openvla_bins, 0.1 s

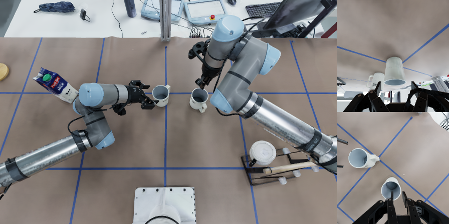R 165 -126 727, 0 35 94, 76 -61 23, 30. L -72 -84 760, 62 -9 78, -50 -81 30, 88. Camera 795, 1 -35 -94

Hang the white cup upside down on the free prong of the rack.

131 129 132 128 128 128 88 128 128 128 128 128 128 255
